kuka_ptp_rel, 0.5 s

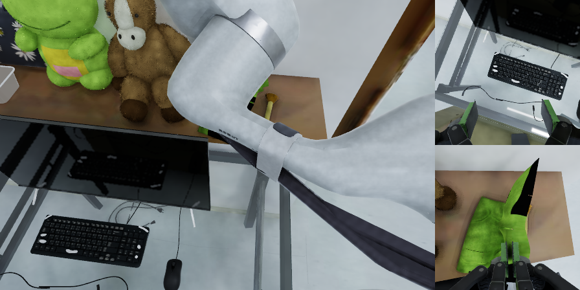R joints -17 -7 49 -91 -25 92 54, 515 -176 143, 35 -38 -86, -40 -89 23, 9. L joints 5 -62 6 -159 1 125 10, 353 442 -5, 47 -1 -88, 0 -100 1, 88. Camera 69 -15 557, 56 -13 -82, -22 -97 0

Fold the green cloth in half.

R: PTP_REL {A1 10.30, A2 11.27, A3 -0.40, A4 7.82, A5 -11.20, A6 -8.84, A7 3.86}
R: GRIP(0.0)
